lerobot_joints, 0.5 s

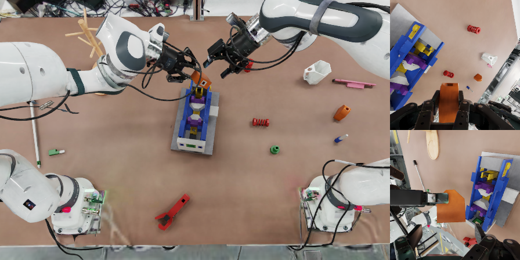R joints 11 0 26 -119 54 121 3, 380 -43 350, -27 67 -69, 0 -72 -69, 84. L joints -39 1 -7 -126 -66 146 -24, 399 19 308, 1 -72 -70, 51 -60 62, 32. Camera -86 22 1039, 34 0 -94, -1 -100 0
{"right_j1.pos": 11.2, "right_j2.pos": -0.4, "right_j3.pos": 25.6, "right_j4.pos": -119.0, "right_j5.pos": 53.8, "right_j6.pos": 120.9, "right_j7.pos": 2.8, "right_grip.pos": 99, "left_j1.pos": -39.0, "left_j2.pos": 0.7, "left_j3.pos": -6.9, "left_j4.pos": -126.3, "left_j5.pos": -66.4, "left_j6.pos": 146.5, "left_j7.pos": -24.2, "left_grip.pos": 38}

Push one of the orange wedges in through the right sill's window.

{"right_j1.pos": 11.2, "right_j2.pos": -0.9, "right_j3.pos": 25.6, "right_j4.pos": -119.4, "right_j5.pos": 53.9, "right_j6.pos": 120.9, "right_j7.pos": 2.8, "right_grip.pos": 100, "left_j1.pos": -38.8, "left_j2.pos": -0.1, "left_j3.pos": -7.0, "left_j4.pos": -127.1, "left_j5.pos": -66.4, "left_j6.pos": 146.3, "left_j7.pos": -24.1, "left_grip.pos": 0}
